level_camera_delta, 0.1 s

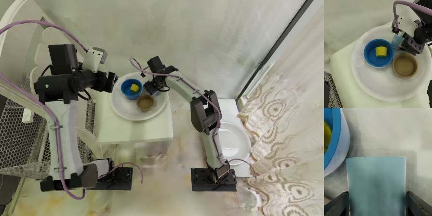R -40 793 577, -33 88 34, 72 0 69, 51. L -200 509 425, 27 65 71, 93 0 -36, 90. Camera 1257, 2 87 49, 100 -2 0

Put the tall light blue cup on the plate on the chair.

R501499500500500500489 L500500500
